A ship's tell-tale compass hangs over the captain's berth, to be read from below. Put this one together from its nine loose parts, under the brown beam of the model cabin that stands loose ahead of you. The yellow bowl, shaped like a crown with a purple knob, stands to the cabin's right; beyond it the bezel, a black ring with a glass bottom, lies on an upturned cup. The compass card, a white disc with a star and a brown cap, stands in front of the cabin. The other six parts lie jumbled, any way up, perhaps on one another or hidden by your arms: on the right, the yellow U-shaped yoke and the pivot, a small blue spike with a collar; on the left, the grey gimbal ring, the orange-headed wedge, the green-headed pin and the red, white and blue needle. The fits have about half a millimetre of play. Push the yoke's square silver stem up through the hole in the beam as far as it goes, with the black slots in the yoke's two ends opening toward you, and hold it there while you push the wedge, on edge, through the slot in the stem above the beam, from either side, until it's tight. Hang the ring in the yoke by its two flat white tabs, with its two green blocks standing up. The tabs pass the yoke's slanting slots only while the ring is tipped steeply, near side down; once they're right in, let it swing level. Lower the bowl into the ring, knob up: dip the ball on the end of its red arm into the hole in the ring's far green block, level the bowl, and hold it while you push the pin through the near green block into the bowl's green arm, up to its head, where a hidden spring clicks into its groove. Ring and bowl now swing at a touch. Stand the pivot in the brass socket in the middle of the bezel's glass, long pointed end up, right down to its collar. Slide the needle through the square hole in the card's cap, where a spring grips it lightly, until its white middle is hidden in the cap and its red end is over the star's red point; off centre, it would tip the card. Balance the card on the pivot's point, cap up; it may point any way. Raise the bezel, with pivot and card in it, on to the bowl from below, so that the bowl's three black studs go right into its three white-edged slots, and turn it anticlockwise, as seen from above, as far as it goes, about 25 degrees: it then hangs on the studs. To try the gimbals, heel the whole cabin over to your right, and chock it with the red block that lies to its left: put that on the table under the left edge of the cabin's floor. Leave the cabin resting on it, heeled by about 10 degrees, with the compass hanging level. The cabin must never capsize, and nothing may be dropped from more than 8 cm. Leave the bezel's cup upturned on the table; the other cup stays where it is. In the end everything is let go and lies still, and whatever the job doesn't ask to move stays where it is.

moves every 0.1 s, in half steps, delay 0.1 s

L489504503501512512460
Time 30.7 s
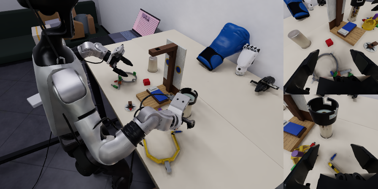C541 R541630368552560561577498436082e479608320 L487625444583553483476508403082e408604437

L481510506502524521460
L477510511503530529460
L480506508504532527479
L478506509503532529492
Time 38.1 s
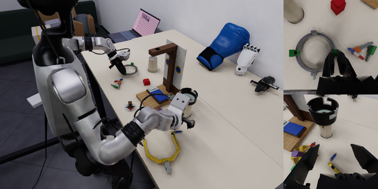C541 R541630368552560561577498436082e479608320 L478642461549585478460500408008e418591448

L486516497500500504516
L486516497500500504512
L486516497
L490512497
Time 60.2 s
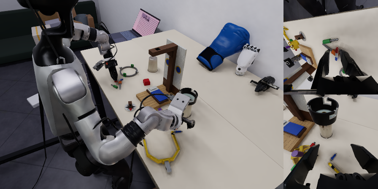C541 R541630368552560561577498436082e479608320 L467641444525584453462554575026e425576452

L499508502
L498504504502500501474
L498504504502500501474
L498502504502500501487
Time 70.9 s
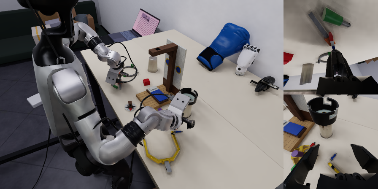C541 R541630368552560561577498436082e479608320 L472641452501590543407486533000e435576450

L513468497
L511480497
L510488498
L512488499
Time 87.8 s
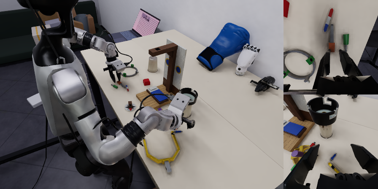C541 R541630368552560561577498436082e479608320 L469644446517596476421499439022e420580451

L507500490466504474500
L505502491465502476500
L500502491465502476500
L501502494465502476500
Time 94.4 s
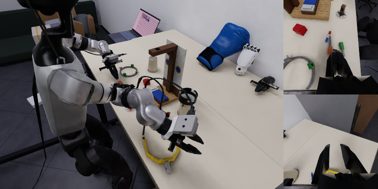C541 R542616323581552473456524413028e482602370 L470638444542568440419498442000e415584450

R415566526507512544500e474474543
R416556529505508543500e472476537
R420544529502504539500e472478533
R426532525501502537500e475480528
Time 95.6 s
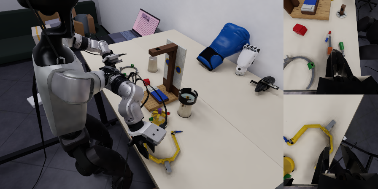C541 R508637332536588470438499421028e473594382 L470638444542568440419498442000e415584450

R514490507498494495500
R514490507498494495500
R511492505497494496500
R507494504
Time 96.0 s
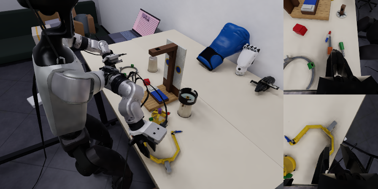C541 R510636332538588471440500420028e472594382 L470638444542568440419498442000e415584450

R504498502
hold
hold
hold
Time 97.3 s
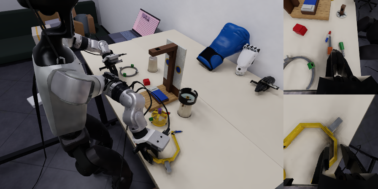C541 R512645332539588472441500419028e471599379 L470638444542568440419498442000e415584450

R501500498500502500473
R499500497500502500487
R499500497500502500494
R499500497500500500494
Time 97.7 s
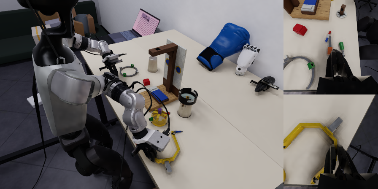C541 R513645331539588472441500419007e472599379 L470638444542568440419498442000e415584450

R499500497500500500494
R501488498
R500474500
R500464500
R503458499
R503472499
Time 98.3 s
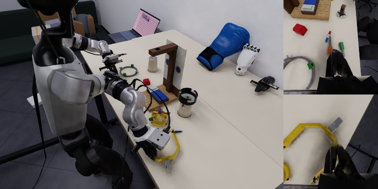C541 R513642332539588472441500419007e473598380 L470638444542568440419498442000e415584450

R501484498
R503494499
R504494500
R504494500
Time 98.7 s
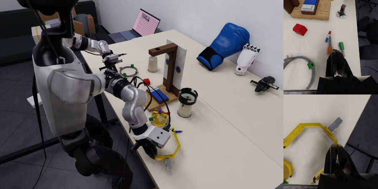C541 R512640331538588472441500420007e474596380 L470638444542568440419498442000e415584450

R504494502
R504494502
R504496502
hold
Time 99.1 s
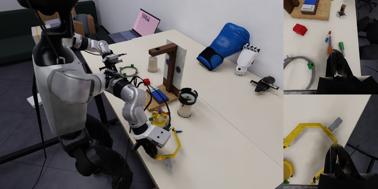C541 R513639331539588472441500419007e474596380 L470638444542568440419498442000e415584450

hold
hold
L504498506501500498536
L505494512501500498536
L506492514502500496525
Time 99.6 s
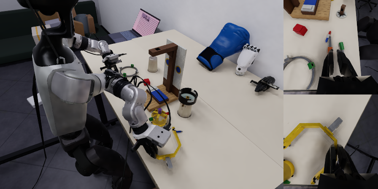C541 R513639331539588472441500419007e474596380 L470638444542568440419499442019e415584450

L507492513499502497506
L508490511
L508492511499502497500
L506496505
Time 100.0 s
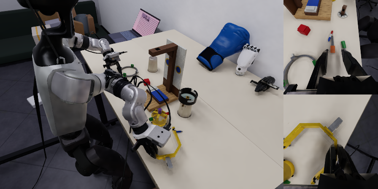C541 R513639331539588472441501419007e474596380 L471637447542568440418500443034e416585450

L506498501
L503498499
L503498499
L503498499
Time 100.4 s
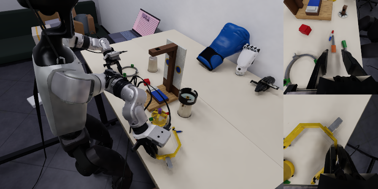C541 R513639331539588472441500419007e474596380 L471636447542568440418500443034e417586450

L508516493
L514532485499500497500
L513542484
L506544488
L502536492
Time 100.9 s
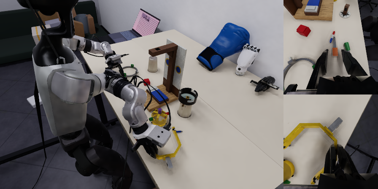C541 R513639332539588472441500419007e474596380 L474641445544566439418501442034e419589449

L499528493
L497516496
L497510496
L496506495502502501465
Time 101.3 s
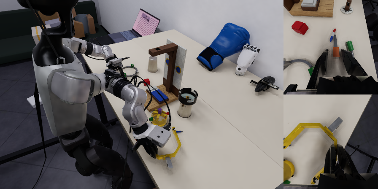C541 R513639332539588472441500419007e474596380 L475644444544567440418501442034e420591448

L497506496502502501465
L496506495501502503480
L494506499501500503485
L495506497501500503485
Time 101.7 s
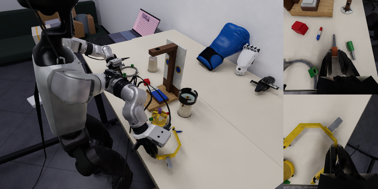C541 R513639332539588472441500419007e474596380 L475644444544567440418502442015e420591448

L495506497501500503485
L494492499
L494480499
L496468498
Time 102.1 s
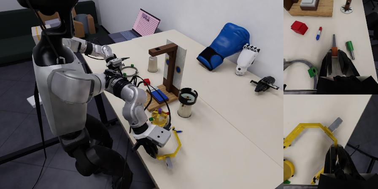C541 R513639332539588472441500419007e474596380 L474644444543568440418502443015e420590448

L502462496
L505472498
L508484497
L507490499
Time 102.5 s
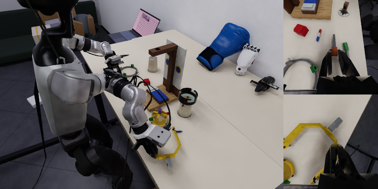C541 R513639332539588472441500419007e474596380 L473640444541569440418500443015e418586449

L507490499
L507490499
L507492504
L505494503
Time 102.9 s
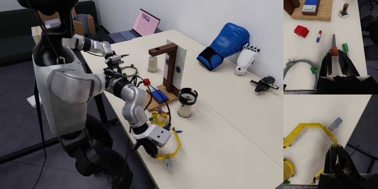C541 R513639332539588472441500419007e474596380 L474639444542568440418500443015e418586449

L503496504
hold
hold
hold
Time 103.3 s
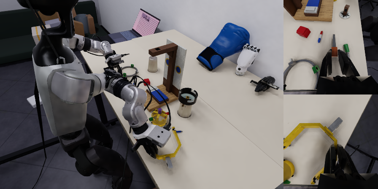C541 R513639332539588472441500419007e474596380 L474639444543568440418501442015e417586450

hold
L512478495509502487490
L524458488516504472490
L531444480522506462490
L531444475524508463490
L532442476524508461490
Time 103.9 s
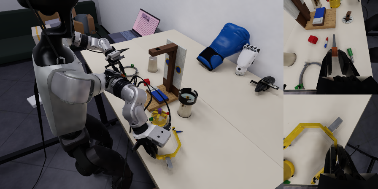C541 R513639332539588472441500419007e474596380 L479630443555565448420524445015e414581450

L532442476524506461490
L532444476524506461490
L531442478524506461490
L531442478524506461490
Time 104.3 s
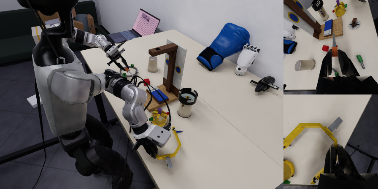C541 R513639332539588472441500419007e474596380 L486618440569557455428550452015e411576450

L529442479526506462490
L531442478526506462490
L531444480526506462490
L531444482526504462490
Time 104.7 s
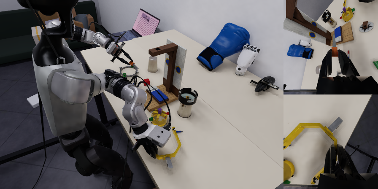C541 R513639332539588472441500419007e474596380 L491608437580545461441572463015e410573450

L533438483526504462490
L533436483527504460490
L535432484528504458490
L536432482528506458490
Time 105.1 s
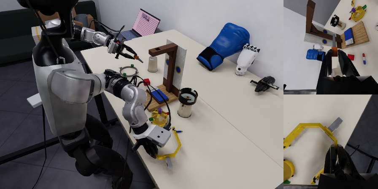C541 R513639332539588472441500419007e474596380 L496599434587534465456586474015e410573450

L537430481528506458490
L534432482528504458490e519530503
L534432482529504456490e522532505
L533428483527504456490
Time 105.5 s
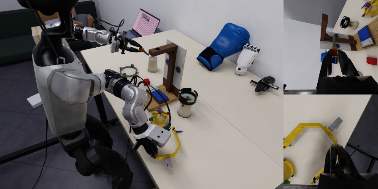C541 R513639332539588472441500419007e474596380 L503586430593514465482598490015e414576450

L534434486528502458490
L522454493519500472490
L510478498512498486490
L504492502505498494490
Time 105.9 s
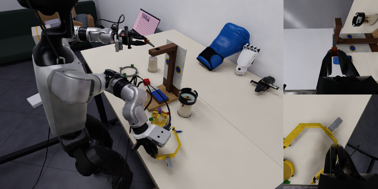C541 R513639332539588472441500419007e474596380 L506578429594503465498600501015e417580451

L503492499
L502492496
L502494496
L502494496
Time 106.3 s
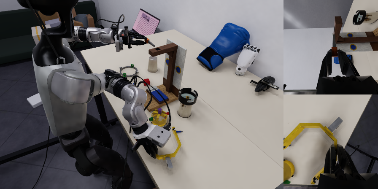C541 R513639332539588472441500419007e474596380 L507578429594502466499600502015e417580451

L501494498
hold
hold
hold
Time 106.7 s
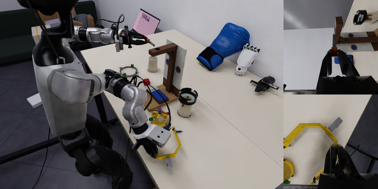C541 R513639332539588472441500419007e474596380 L507577429594501465500600503015e417580451

R500490500
R500480500
R499484497
R496490494
R496496494
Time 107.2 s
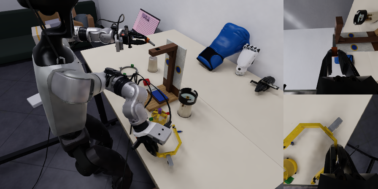C541 R513637332539588472442501419007e474595381 L507577429594501465500600503015e417580451

R498496495
R498498495
R500498496
R499498497
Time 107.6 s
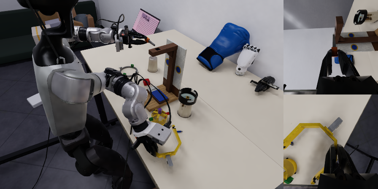C541 R513637332539588472441500419007e474595381 L507577429594501466500600503015e417580451

hold
R504496493496502498494e501502498
R517488475490500493494e506508492
R536474451480498483494e511518483
R554456424464496475494e514528473
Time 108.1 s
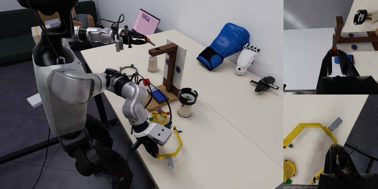C541 R514635328540586468440498420007e475596380 L507577429594501466500600503015e417580451

R571430408450492466494e516536463
R584400397439490457494e517544453
R594366400426486451494e514548442
R596334417415480446494e510552431
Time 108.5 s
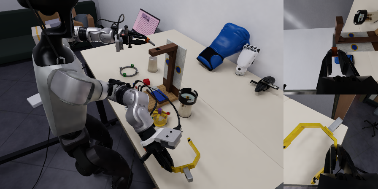C541 R526620307558557442440481422007e478604370 L507577429594501465500600503015e417580451

R594308452407472444494e502552422
R588294495404464442494e494550414
R576298550404454442494e486546408
R562320603409444445494e475540404
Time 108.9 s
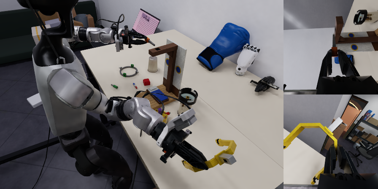C541 R539590300576505435443458429007e478612357 L507577429594501465500600503015e417580451

R546358652418434449494e469530403
R524406681430426457494e462522402
R503456692443420466494e458512407
R481498683458420476494e457504413
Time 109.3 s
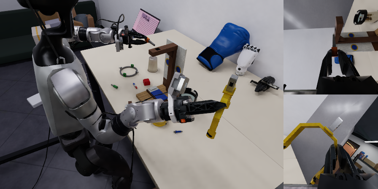C541 R548567330589457488460434436007e471617338 L507577429594501465500600503015e417580451

R462530662473424486494e457496422
R451548636486430497494e459490430
R446554601495442504494e463486441
R449548568503454508494e471486451
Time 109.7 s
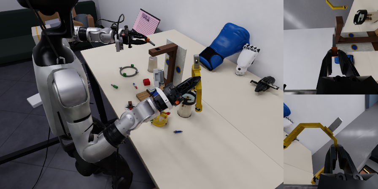C541 R540576360583457536489425435007e464617325 L507577429594501465500600503015e417580451

R460536538507468508494e475488465
R476518512506482505494e485492477
R492502494504496500494e492496489
R500492482504504497494
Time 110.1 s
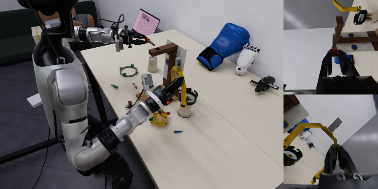C541 R534582367578461550505425434007e461615320 L507577429594501465500600503015e417580451

R504490479504506497494
R505490478504506497494
R505488478504508497494
R505488478504508497494
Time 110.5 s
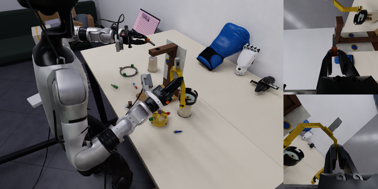C541 R534582368577461550506426433007e461615320 L507577429594501465500600503015e417580451

R504490479502506496494
R502492487
R501496494
hold
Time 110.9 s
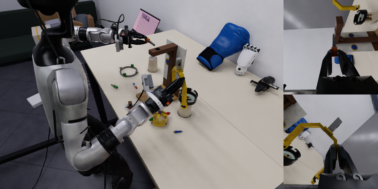C541 R535581365578459548503426432007e460615319 L507577429594501465500600503015e417580451

hold
hold
R501506503e502500501
R503514515499492502494e506500501
R507530530498484504494e513498502
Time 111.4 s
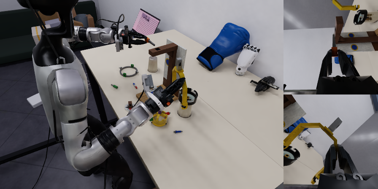C541 R535581365578459548503426432007e461615319 L507577429594501465500600503015e417580451

R509544545499476506494e521498502
R507554548500470509494e526496502
R504560549501468512494e528494503
R502562544502468510494e529494504
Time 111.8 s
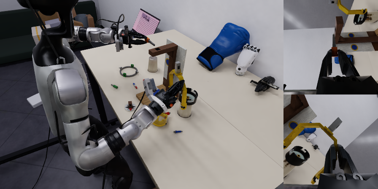C541 R536590373571464560517426435007e465614320 L507577429594501465500600503015e417580451

R501558537503470511494e531494505
R501552525503474511494e529492504
R501542516504478509494e525492504
R500530509504484506494e521494504
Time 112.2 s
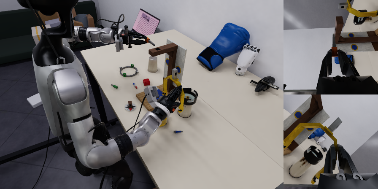C541 R536600378563467571532428438007e469613320 L507577429594501465500600503015e417580451

R500518504504490505494e513496505
R499506502504494502494e508498502
hold
R502494501
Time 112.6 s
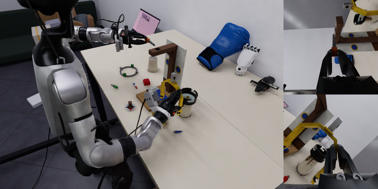C541 R536603379560468573536429439007e471612320 L507577429594501465500600503015e417580451

R502494501
R504494502
R502496501
hold
